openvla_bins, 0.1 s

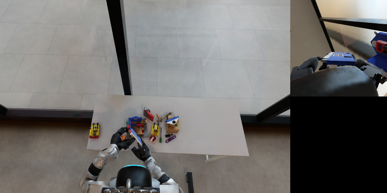R -30 247 954, -19 -78 -60, -26 -55 80, 79, tips -24 38 130, -28 127 125, -51 43 53. L -72 192 913, 86 -51 -3, -26 -49 83, 67, tips 22 38 128, 21 111 127, 47 33 51. Camera 1110, 2 -45 -89

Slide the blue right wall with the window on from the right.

128 126 127 128 128 129 215 128 128 128 128 128 128 128 128 128 128 128 128 128 128 128 63 128 128 128 128 128 128 128 128 128
